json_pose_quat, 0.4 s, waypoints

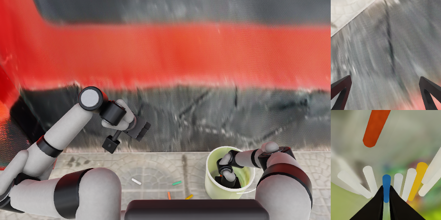R 296 -231 19, -26 1 -97, -3 -100 0, 7. L 408 156 413, 57 0 -82, 47 82 33, 89. Camera -88 43 1050, 66 -1 -75, -1 -100 0
{"right": {"position": [0.296, -0.231, 0.019], "rotation": [0.003, -0.991, 0.013, 0.130], "gripper": 0.007}, "left": {"position": [0.408, 0.156, 0.413], "rotation": [0.285, 0.285, 0.911, 0.091], "gripper": 0.089}}

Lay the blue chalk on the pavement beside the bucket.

{"right": {"position": [0.297, -0.226, 0.040], "rotation": [0.005, -0.992, 0.017, 0.127], "gripper": 0.000}}
